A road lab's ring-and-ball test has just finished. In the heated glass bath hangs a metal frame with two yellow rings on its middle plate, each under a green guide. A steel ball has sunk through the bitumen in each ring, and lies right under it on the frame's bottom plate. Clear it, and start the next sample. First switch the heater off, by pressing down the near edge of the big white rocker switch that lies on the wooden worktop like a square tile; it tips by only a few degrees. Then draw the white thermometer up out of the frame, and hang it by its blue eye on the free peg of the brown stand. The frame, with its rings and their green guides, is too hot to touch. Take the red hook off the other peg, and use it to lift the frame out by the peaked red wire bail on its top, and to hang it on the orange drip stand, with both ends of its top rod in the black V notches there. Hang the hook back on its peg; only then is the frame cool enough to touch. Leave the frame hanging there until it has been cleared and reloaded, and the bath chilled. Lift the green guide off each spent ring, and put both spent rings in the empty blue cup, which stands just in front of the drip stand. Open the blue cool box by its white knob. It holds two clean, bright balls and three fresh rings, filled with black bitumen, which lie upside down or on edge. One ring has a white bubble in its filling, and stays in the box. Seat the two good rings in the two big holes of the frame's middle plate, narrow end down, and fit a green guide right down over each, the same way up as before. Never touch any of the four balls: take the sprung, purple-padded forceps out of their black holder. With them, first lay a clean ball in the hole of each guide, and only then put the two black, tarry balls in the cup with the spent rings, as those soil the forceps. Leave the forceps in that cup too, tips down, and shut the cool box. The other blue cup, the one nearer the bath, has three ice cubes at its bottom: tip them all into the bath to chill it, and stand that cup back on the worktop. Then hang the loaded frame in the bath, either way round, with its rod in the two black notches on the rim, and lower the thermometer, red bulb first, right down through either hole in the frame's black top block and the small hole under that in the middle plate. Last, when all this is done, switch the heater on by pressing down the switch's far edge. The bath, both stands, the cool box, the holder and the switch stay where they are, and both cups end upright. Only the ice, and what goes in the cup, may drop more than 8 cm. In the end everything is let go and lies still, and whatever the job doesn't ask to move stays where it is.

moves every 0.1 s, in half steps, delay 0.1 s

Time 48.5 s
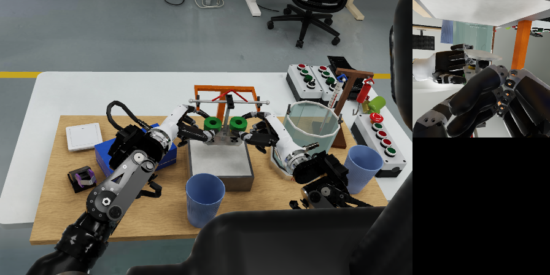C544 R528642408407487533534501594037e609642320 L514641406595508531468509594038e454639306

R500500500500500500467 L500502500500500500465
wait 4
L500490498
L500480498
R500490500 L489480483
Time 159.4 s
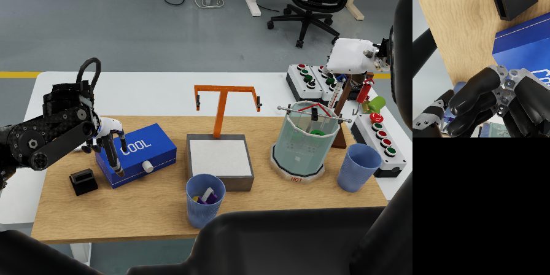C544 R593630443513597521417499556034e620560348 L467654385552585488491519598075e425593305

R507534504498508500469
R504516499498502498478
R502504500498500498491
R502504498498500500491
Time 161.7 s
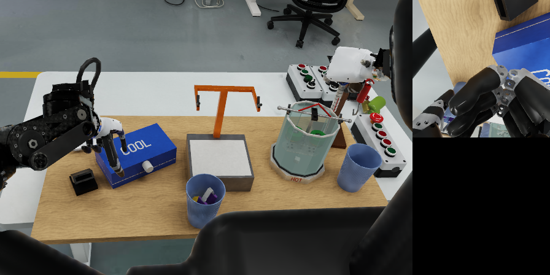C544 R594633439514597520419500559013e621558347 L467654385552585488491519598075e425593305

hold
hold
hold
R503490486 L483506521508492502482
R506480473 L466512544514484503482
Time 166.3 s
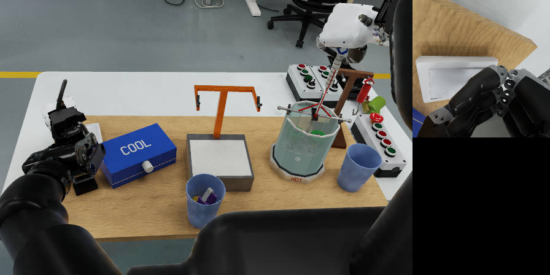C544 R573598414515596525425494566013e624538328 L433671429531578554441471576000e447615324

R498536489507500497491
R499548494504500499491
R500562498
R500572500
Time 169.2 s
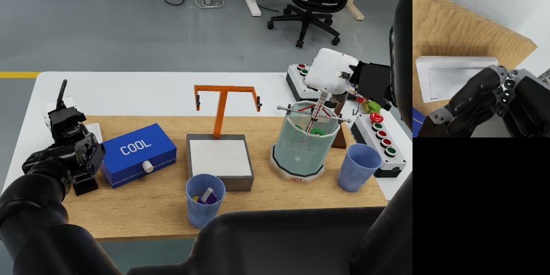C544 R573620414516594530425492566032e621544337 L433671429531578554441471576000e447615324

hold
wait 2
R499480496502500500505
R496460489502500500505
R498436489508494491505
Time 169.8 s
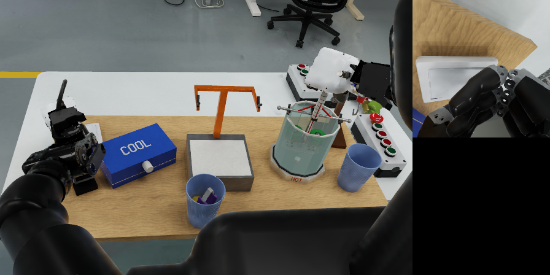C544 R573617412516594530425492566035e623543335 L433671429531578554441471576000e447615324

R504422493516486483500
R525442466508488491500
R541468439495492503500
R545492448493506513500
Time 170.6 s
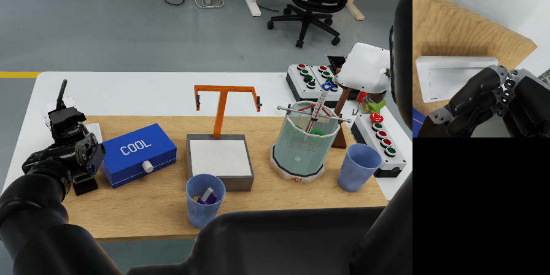C544 R583608400516594530425492566036e636541322 L433671429531578554441471576000e447615324

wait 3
L500506500
L500512500
L500512498
L499514496
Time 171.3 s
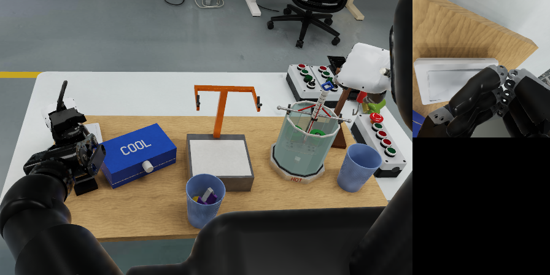C544 R582608400516594530425492566036e636541322 L433672430531578554441471576000e448615325

L498516498
L498516498
L500514498
L498514498
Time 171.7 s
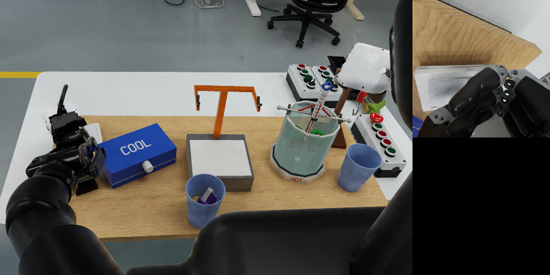C544 R582608400516594530425492566036e636541322 L433674430531578554441471576000e449616325

L499514496
L499512496
L501510496
L500500500500500500500
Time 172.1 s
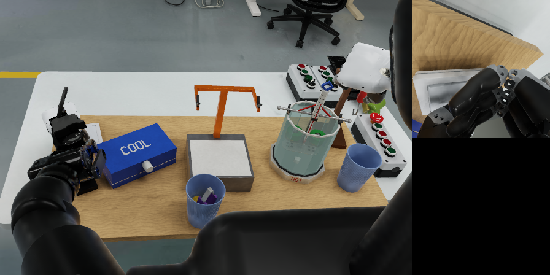C544 R582608400516594530425492566036e636541322 L432675430531577555442470575000e450617326

hold
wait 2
L500480498
L499458496498500500500
L498434479
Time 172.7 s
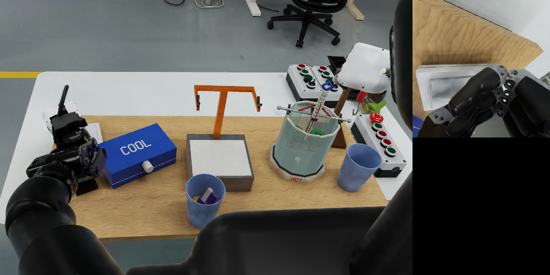C544 R582608400516594530425492566036e636541322 L433671429531578554442471576000e446614323

L501420465
L499436463
L499452467
L498478479
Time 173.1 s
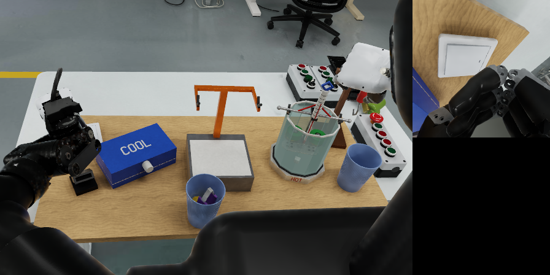C544 R582608400516594530425492566036e636541322 L434658423531578554442471576000e436608317

L497492493
hold
hold
hold
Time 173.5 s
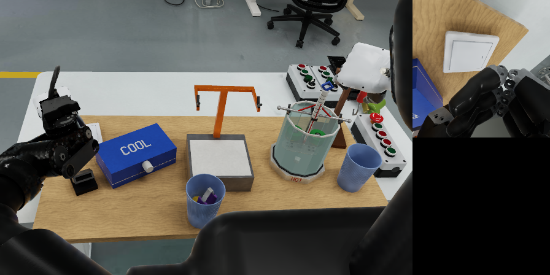C544 R582608400516594530425492566036e636541322 L433657422531578554442470576000e434607315

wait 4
L498500500498500500540
L498500500498500500540
L500498502500500500537
L500498502500500500519
L500498502500500500509
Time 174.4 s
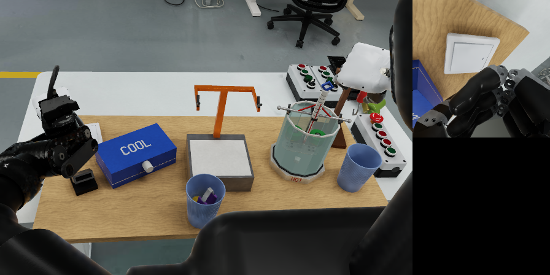C544 R582608400516594530425492566036e636541322 L433657422531578554441471576047e434607315

hold
hold
hold
hold
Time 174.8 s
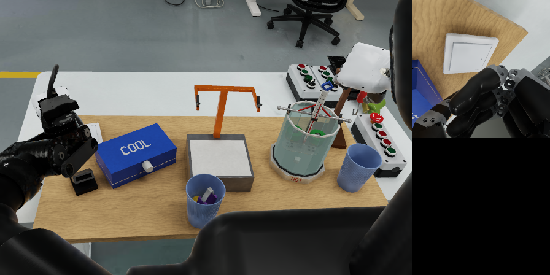C544 R582608400516594530425492566036e636541322 L433657422531578554441471576047e434607316

hold
hold
hold
hold
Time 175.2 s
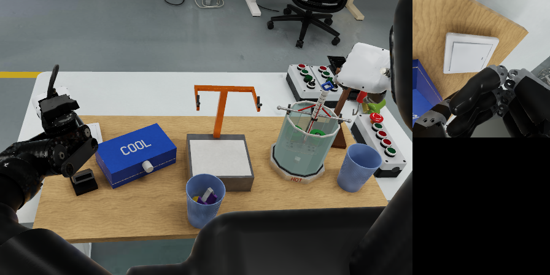C544 R582608400516594530425492566036e636541322 L433657422531578554442471576047e434607316

hold
hold
hold
hold
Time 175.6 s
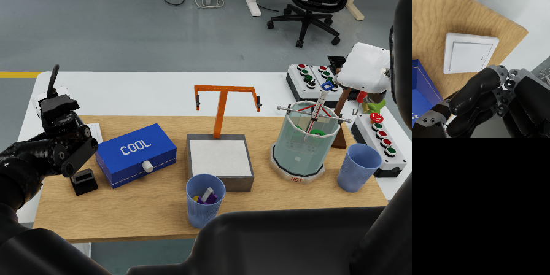C544 R582608400516594530425492566036e636541322 L433657422531578554442471576047e434607316

done
